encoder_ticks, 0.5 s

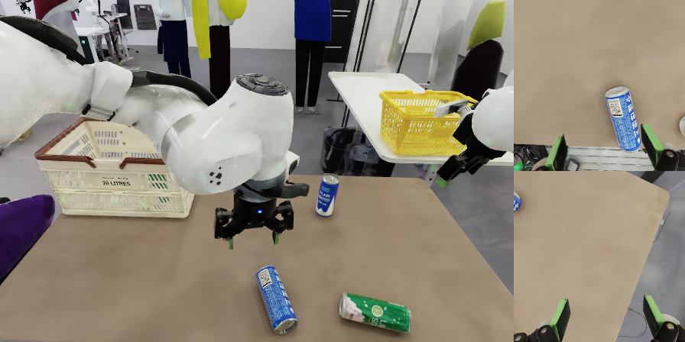R joints 2 -28 -8 -147 -5 137 -25, 465 -456 217, 30 -4 -95, 40 -90 17, 88. L joints -34 -11 -20 -134 4 126 -65, 300 22 157, 11 2 -99, 19 -98 0, 87. Camera -89 15 612, 82 0 -58, 2 -100 2
2070,1726,1962,376,1986,3610,1768,88,1658,1923,1826,527,2090,3479,1303,87

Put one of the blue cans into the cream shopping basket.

2070,1726,1962,376,1986,3610,1768,88,1628,2021,1745,546,2156,3529,1064,88
